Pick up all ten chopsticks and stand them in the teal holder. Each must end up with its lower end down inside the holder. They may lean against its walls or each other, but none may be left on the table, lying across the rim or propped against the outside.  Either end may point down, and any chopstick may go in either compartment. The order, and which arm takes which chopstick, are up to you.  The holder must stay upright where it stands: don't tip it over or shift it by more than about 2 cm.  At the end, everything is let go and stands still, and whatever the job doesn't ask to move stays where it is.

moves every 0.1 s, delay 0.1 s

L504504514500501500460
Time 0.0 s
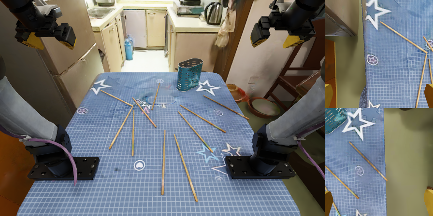C540 R590538378500588548600500500093 L414540376501590544600499500093

L508509528499501500460
L506508527500501500463
L512509531500501500483
L517506531502501500491
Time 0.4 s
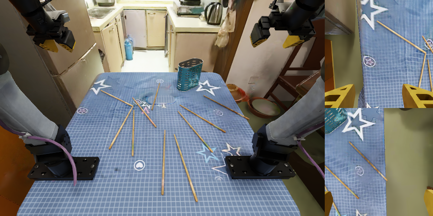C540 R590538378500588548600500500093 L416545381503592540600497498042

L521508533501502500500
L523511535501501499500
L523510536502500499500
L526509537502500500500
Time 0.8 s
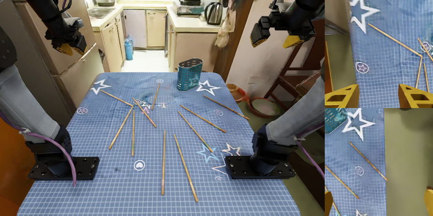C540 R590538378500588548600500500093 L423551389506593536600496494037

L528509537
L529510536503499500500
L528511534503499500500
L529510534504499500500
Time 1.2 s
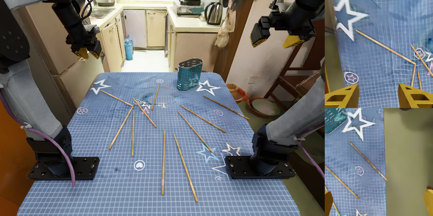C540 R590538378500588548600500500093 L432558397508594532600495492037

L531510534504499500500
L532511534504499500500
L533511533505499501500
L533512532505498501500
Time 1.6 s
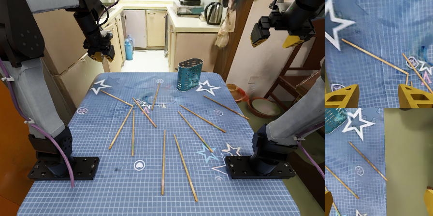C540 R590538378500588548600500500093 L442565405508595531599495490037

L534512530505498501500
L535512530506498500500
L535513530506498500500
L536513529507498500500
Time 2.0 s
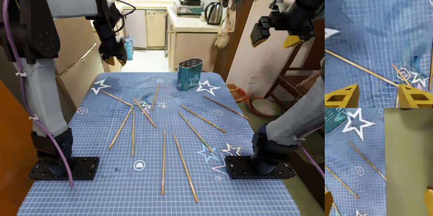C540 R590538378500588548600500500093 L453572411508595531599496489037

L537513529507498500500
L538514528507498500500
L538514528507498500500
L537515527508498500500
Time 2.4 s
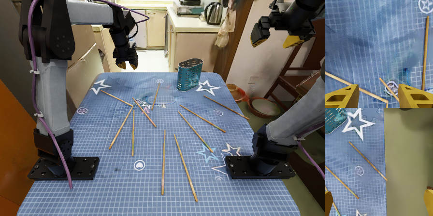C540 R590538378500588548600500500093 L464579417507594532599496488037

L537517526508498500500
L538517525508498500500
L528509522507498500500
L529509521508498499500
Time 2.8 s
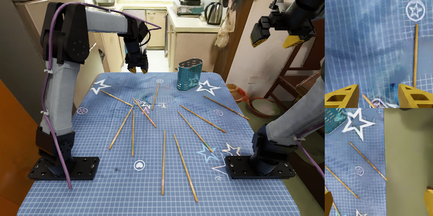C540 R590538378500588548600500500093 L475587422507593535599497488037

L530510522509498499500
L537514525510499499500
L530511520508499499500
L530513519508499499500
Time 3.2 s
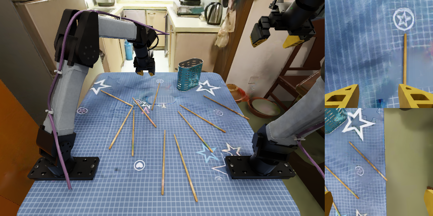C540 R590538378500588548600500500093 L483593426507592539599497487037

L530513519508498498500
L529512521509498498500
L529516518508499499500
L525515516507499499500
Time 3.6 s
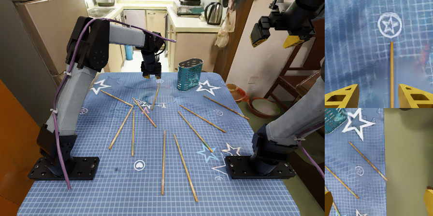C540 R590538378500588548600500500093 L491599429508590542599497487037

L521511516507499499500
L515509514506499499500
L511508512505499499500
L509508511505499500500
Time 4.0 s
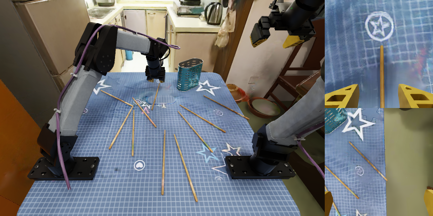C540 R590538378500588548600500500093 L495604430509589544599497486037

L508507509504499500500
L503501504502499501500
L500494500500500501500
L500494499
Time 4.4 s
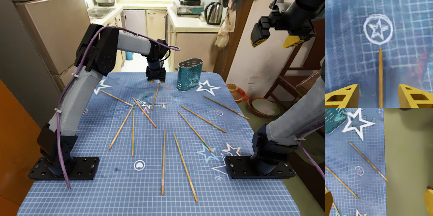C540 R590538378500588548600500500093 L495605431509589545599497486037

L500494500
L500494499
L500494499
L500494499
L500494499
L500494499
L500494500
L501494500
L501494501
L501495501
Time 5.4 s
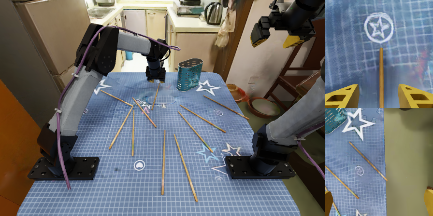C540 R590538378500588548600500500093 L495605431508589544599497486037

L501495501
L501495501
L504507506
L507519511500500501500
L508524512
L506530509498500502500
L502530502497500503500
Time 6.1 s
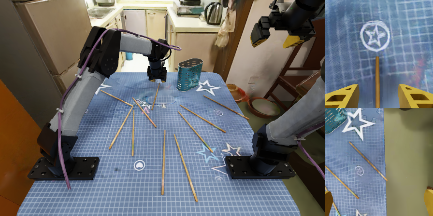C540 R590538378500588548600500500093 L497608434509589544599497486037

L501523502497500502500
L501518501
L501517500498500502500
L498523497497500503500
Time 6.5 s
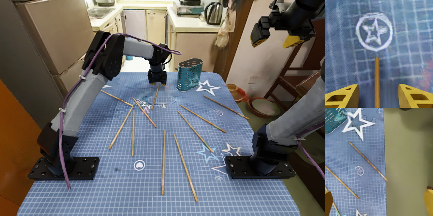C540 R590538378500588548600500500093 L497612434508590543599498486037

L497529495495500503500
L497522496496500503500
L497515497498500502500
L498512497498500502464
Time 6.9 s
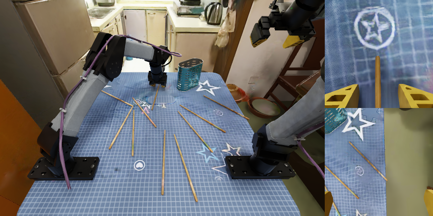C540 R590538378500588548600500500093 L497614434507591542599499486037

L498512497498500502464
L498512497498500501487
L498511498
L498510498
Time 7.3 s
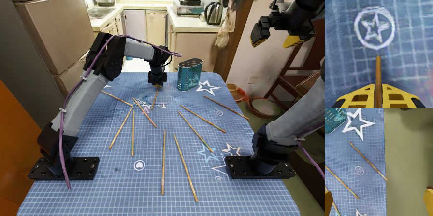C540 R590538378500588548600500500093 L497614434507591542599499486003

L498509498
L500494500501500500498
L501479502503501499498
L503465503506501499498
L504462504506501499498
R497508508499497500460 L508448509511502497498
R495516515498494499460 L511439514516503495498
R493524522497492499462 L514432517520504494498
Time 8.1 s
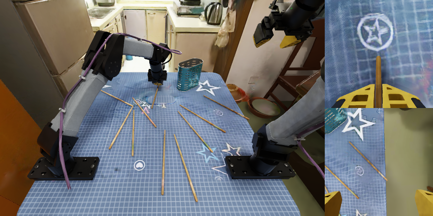C540 R590539378499588547600500501054 L497608434508589545599498486003

R494519521498493499482 L513443515518504495498
R493520522499491498491 L514446515518505495498
R490522523499489497500 L513451515519505495498
R487529525498487497500 L514448516520505495498
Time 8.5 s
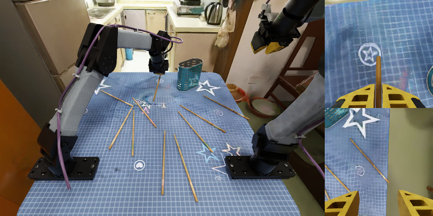C540 R587547383496591542600500509036 L500594438514582556598495483003

R491524521498490498500 L512452514518504495498
R491525521499490497500 L514444515521504494498
R489527521499488497500 L514439514522504494498
R485534523498486497500 L515434514524505493498
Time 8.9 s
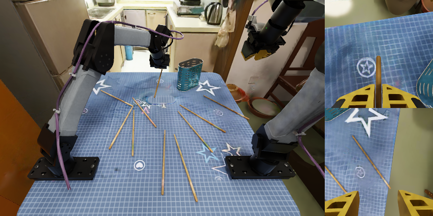C540 R584554387494592538598499518036 L502587440517575564598495480003

R490527519499490497500 L513443513520504494498
R490528519499489497500 L513441511521504494498
R488529519500488497500 L513439510522503494498
R485537520498486497500 L514433509524504494498
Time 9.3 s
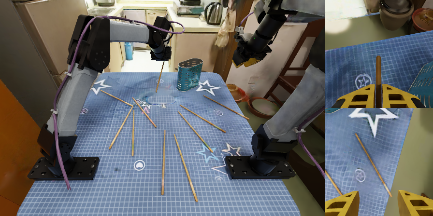C540 R579564393491594533595498530036 L505575443522564573597494476003

R484543519497485496500 L515426508526504493498
R484543519498485496500 L515423507527504492498
R484540519499485496500 L514423506527503492498
R485537517500485496500 L513424504526503492498
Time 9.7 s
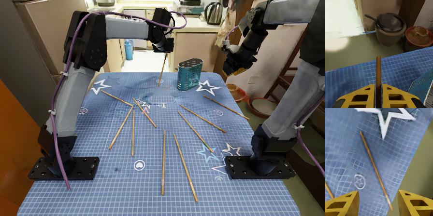C540 R574578397489596526590498543036 L509561445528549582596494471003

R486534516501486496500 L513424501526502492498
R487534513500487496500 L513422500526502492498
R492524510501490496500 L509433499522502493498
R493522509501491496500 L509430497523502492498
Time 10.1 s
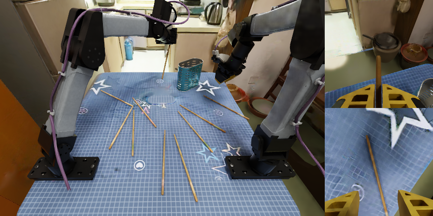C540 R569588400488596524584497554036 L513549446532536588595496468003

R494521507500492497500 L509424496525502491498
R492525507500491497500 L510416494527501489498
R494521504499493497500 L508425493523501490498
R496515502499495497500 L504435493519501491498
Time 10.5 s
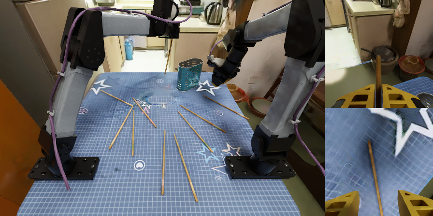C540 R568592401488596524581496559036 L516541446534525591594497466003

R495517504499494497500 L509431493522501490498
R493524504499493497500 L515423492527501489498
R494523502498494497500 L514427492525501489498
R495522502499494497500 L521433490527502488498
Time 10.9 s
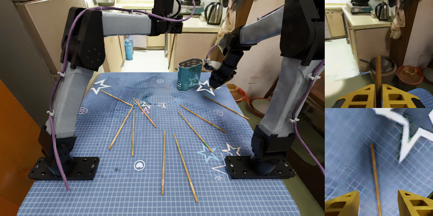C540 R565598402488597522577495564036 L520530445537510593593497463003

R495519505501494498500 L524445491527502488498
R495520505501494498500 L527451489527501487498
R495522503500495498500 L529458487526501487498
R496517501499496498500 L521470489520501490498
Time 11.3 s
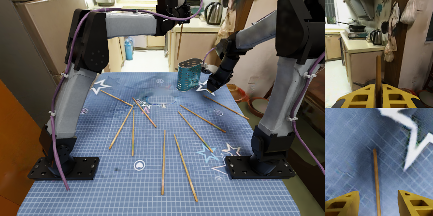C540 R564601404488597523575494566036 L527518442539490592592496461003

R498514501499497498500 L515484491516500492498
R498513501499497498500 L510493494514500493498
R499513500499497498500 L508498496512499494498
R499514499499498498500 L509508497509500496498
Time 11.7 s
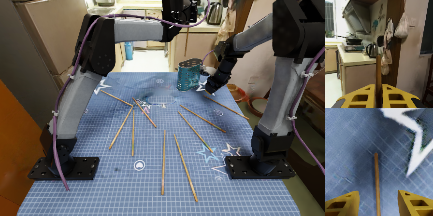C540 R563604404488597523573493568036 L532514440539477589591495459003

R499514498 L509515497506500498498
R499513497 L507517498504500499498
R500504498499499500500 L504511500502500501498
R500495498500500501500 L502504501501501502498
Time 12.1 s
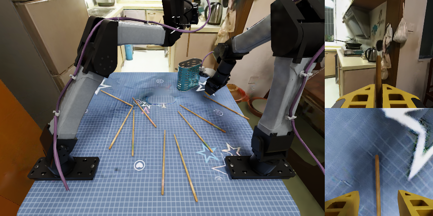C540 R563605404488597523573493568036 L533515439539473588591495458003

R501494498 L502504501
R500495498 L502504501
R500495498 L501503501
R500495498 L501503501
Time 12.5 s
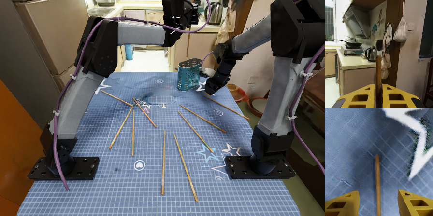C540 R563605404488597523573493568036 L533516439539474588591495458003

R500495498 L501503501
R500495498 L501503501
R500495498 L501502501
R500495498 L502503500
R500495499 L502503500
R499495499 L502503500
R499495500 L502503500
R499496500 L502503500
R499496500 L502503500
R499496500 L502503500
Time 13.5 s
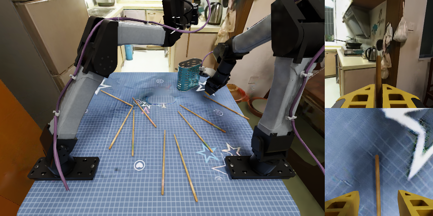C540 R563605404488596523573493568036 L533516439539474588591496458003

R499496500 L502503499
R499496500 L502503499
R499496500 L502502499
R499496500
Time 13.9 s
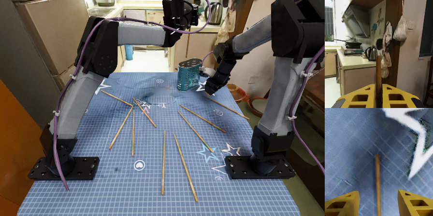C540 R563605404488597523573493568036 L534516439540474588591497458003

R499497501
R499498501
hold
hold
hold
